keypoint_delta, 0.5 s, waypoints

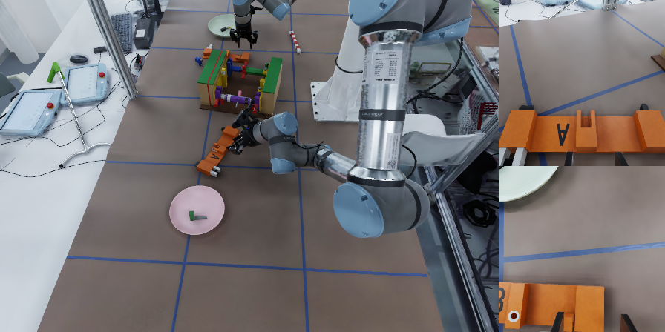R -25 937 1426, 5 97 25, 98 0 -19, 60. L -70 947 779, -61 73 32, 45 -2 89, 46. Camera 1026, 0 82 58, 100 0 0

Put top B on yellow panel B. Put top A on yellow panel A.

R503563516496500501505499499 L459556517495497502491494494
